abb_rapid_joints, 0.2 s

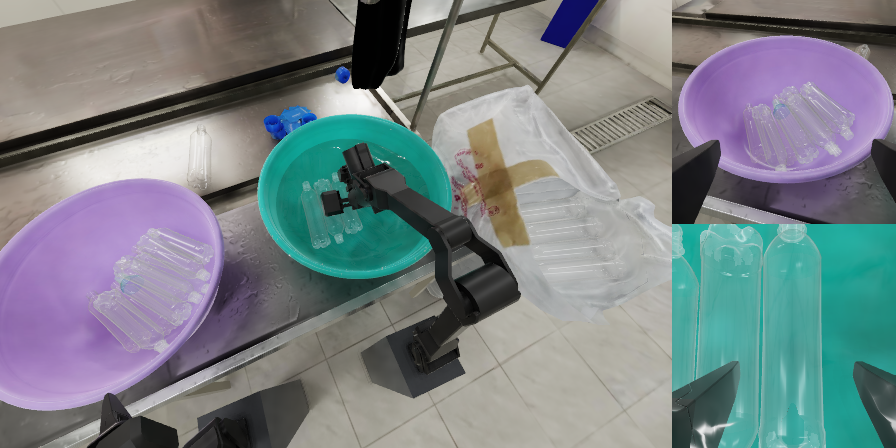R joints 3 99 69 -31 0 9, 419 -208 85, 48 3 -87, -8 -99 -8, 66. L joints 18 31 87 -82 0 1, 90 260 374, 85 28 -44, 31 -95 -1, 86. Camera 49 -19 716, 44 -17 -88, -36 -93 0
T_ROB_R: MoveAbsJ [3.3,99.1,69.1,-31.0,-0.1,8.7], vmax, fine, tool0;
T_ROB_R: g_MoveTo 66.2;
T_ROB_L: MoveAbsJ [18.4,30.8,87.4,-82.2,0.2,0.6], vmax, fine, tool0;
T_ROB_L: g_MoveTo 86.0;

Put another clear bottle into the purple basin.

T_ROB_R: MoveAbsJ [3.3,101.2,68.9,-29.6,-0.5,9.4], vmax, fine, tool0;
T_ROB_R: g_MoveTo 59.4;
